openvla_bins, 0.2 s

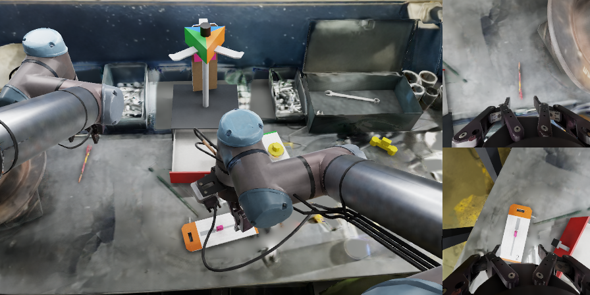R 18 151 871, -5 60 80, -48 -71 51, 87. L -364 -25 985, -4 59 81, -100 -7 1, 60. Camera 847, 3 -59 -81

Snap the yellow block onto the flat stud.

126 110 136 131 110 104 255 128 128 128 128 128 128 174
